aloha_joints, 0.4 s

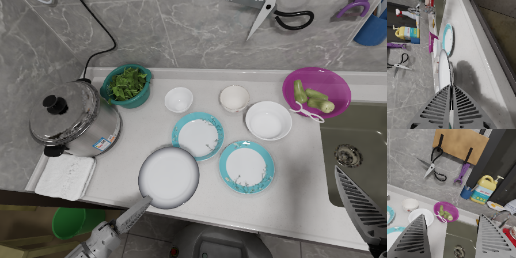R joints -70 13 -26 -168 -103 -61 69, 455 -242 369, 92 -8 -37, 6 -93 35, 118. L joints 114 47 -17 -119 58 -15 12, 358 238 100, 80 -47 -37, -32 18 -93, 4. Camera 357 1 694, 39 20 -90, 16 -98 -15
[1.997, 0.819, -0.289, -2.084, 1.006, -0.257, 0.201, 0.03, -1.220, 0.220, -0.448, -2.924, -1.795, -1.072, 1.213, 0.99]

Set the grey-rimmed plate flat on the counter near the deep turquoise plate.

[2.018, 0.808, -0.342, -1.994, 0.972, -0.295, 0.260, 0.00, -1.220, 0.220, -0.448, -2.924, -1.795, -1.072, 1.213, 0.99]
